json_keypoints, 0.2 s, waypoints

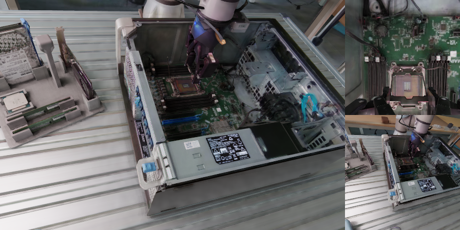R 333 -11 80, 0 0 -100, 100 0 0, 60. Camera 737 -264 497, -52 30 -80, 27 95 18
{"arm": {"points": [333.6, -11.3, 200.2, 293.3, -11.5, 80.2, 373.5, -11.5, 80.1]}}

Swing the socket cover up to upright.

{"arm": {"points": [333.6, 6.4, 208.7, 300.8, 6.3, 88.8, 365.8, 6.3, 88.6]}}
